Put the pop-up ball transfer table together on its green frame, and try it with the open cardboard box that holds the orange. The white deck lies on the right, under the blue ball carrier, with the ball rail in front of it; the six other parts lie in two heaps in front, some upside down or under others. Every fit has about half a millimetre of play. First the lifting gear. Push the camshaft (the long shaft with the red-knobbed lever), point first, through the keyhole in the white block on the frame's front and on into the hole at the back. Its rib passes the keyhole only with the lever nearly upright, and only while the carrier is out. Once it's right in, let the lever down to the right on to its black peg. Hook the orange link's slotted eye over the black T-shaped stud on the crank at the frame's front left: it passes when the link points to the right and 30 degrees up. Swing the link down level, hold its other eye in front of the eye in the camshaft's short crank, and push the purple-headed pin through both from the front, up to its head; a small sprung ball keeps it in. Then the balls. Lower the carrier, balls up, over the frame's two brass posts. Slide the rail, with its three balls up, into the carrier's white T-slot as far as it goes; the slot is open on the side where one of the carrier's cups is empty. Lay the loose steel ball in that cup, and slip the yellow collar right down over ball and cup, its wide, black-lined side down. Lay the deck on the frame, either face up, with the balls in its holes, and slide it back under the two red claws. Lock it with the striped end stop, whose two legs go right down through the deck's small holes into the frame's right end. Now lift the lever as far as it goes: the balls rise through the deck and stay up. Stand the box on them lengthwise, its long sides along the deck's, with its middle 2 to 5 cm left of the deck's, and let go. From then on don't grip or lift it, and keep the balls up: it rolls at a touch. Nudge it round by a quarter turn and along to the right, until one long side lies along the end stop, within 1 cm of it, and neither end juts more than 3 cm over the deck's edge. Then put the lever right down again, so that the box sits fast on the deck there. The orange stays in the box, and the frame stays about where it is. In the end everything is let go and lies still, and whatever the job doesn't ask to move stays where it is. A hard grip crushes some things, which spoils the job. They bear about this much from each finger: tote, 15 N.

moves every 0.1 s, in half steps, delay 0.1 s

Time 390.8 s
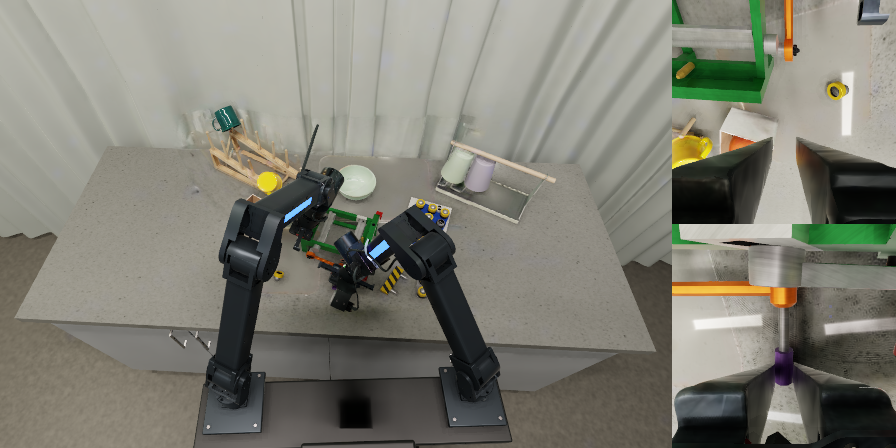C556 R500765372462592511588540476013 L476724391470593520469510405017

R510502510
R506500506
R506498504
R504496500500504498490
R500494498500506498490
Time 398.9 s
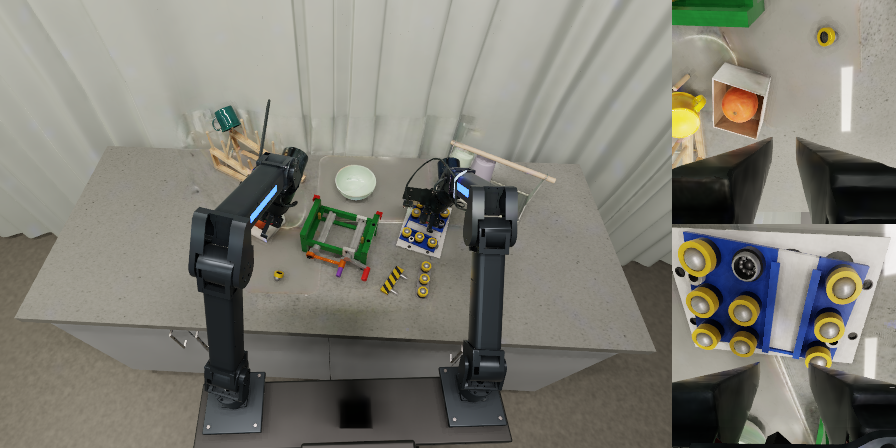C556 R571749423481596521458511410038 L458708391470593520469511405017

R538540534481556513500
R511534517485534511500
R496526504490518510500
R484512495492506508500
R482506493494502506500
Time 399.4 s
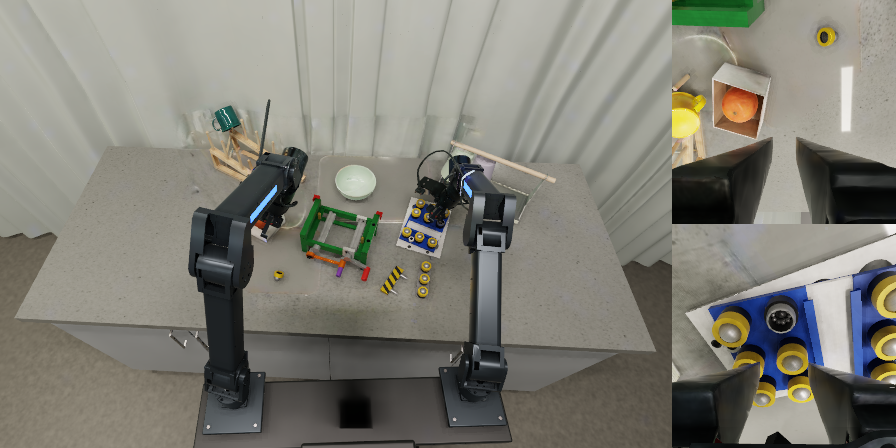C556 R579755429483597520435504424038 L458708391470593520469511405017

R482502491496500506500
R482504491496498506500
R482504491496498506500
R482502491496498506500
R482502493
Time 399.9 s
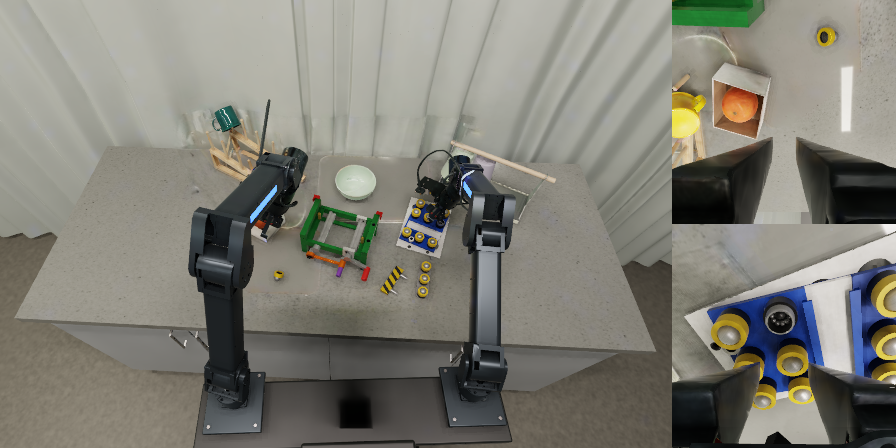C556 R579756429483597519434503425038 L458708391470593520469511405017

R486500495
R492502498
hold
hold
hold
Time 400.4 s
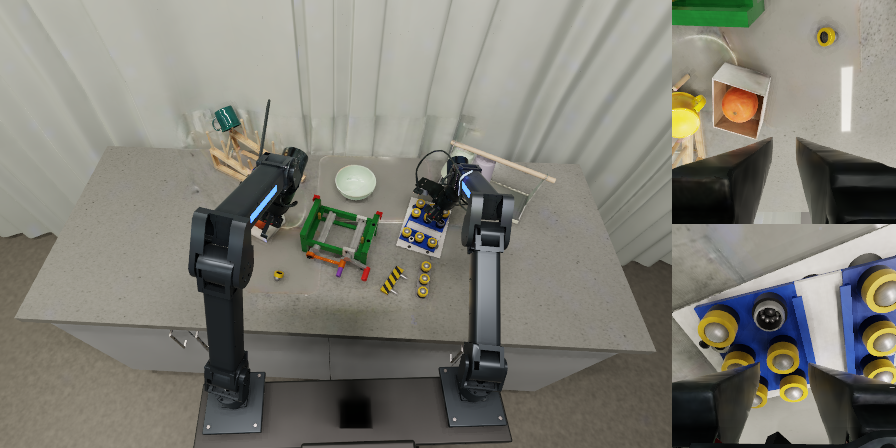C556 R577756428481597517435500424038 L458708391470593520469511405017

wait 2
R498506504
R498514506502500498500
R496520504
R496520504
R498520504
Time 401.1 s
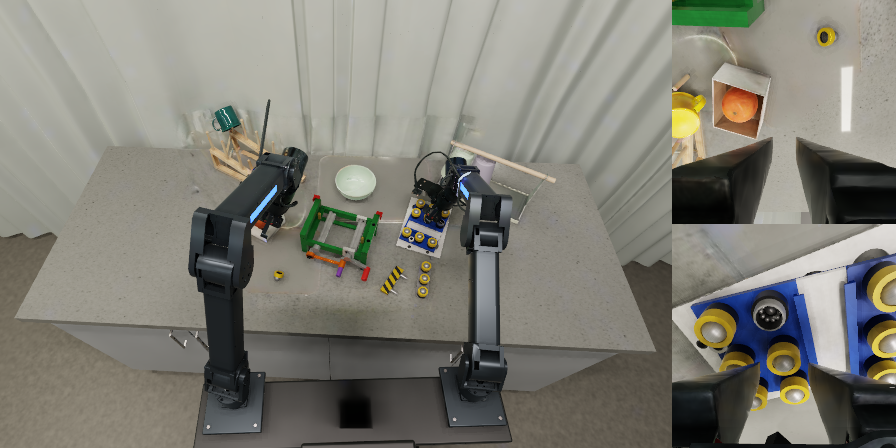C556 R576758429480596518435501424038 L458708391470593520469511405017

R500518504
R500516506
R500514506
R502510504502502498462
R504504502502502498462
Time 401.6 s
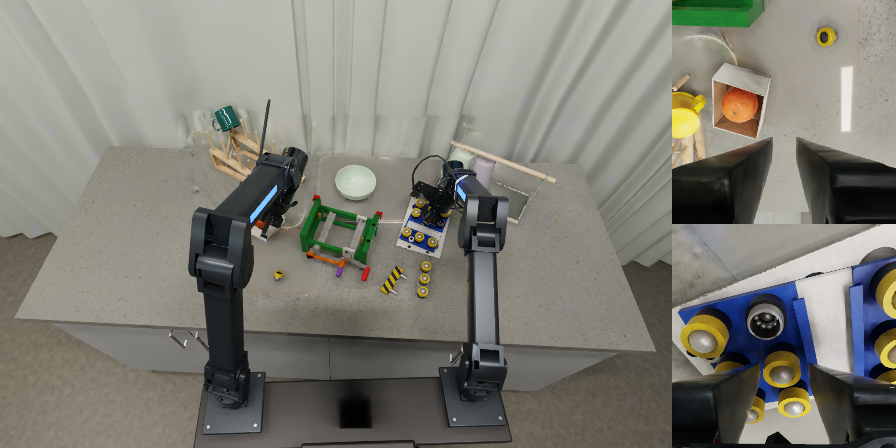C556 R575762430481596518434501424029 L458708391470593520469511405017

R502502500500500500472
R502502500500500498472
R502502500500500498472
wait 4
R502494502
R502488500
R502470500
R502452500
R500430498500504500490
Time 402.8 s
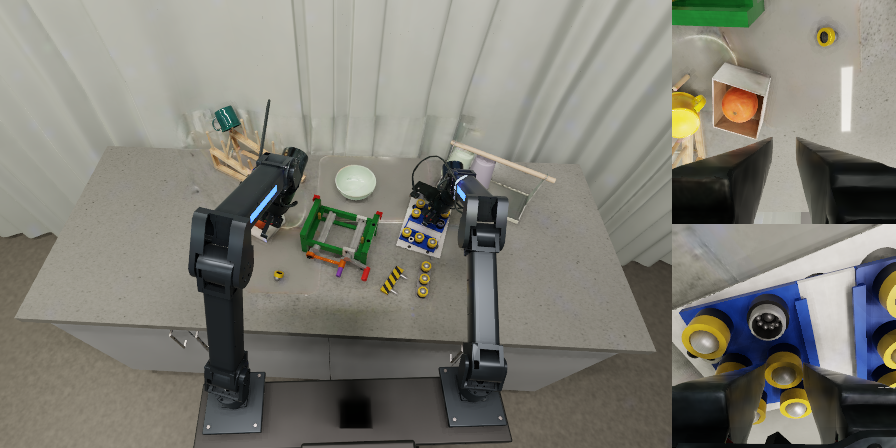C556 R575762429482597517434501425029 L458708391470593520469511405017

R494412502502506502490
R488392503502516504490
R482384499500524504490
R478378491496530504490
R479376489496534502490
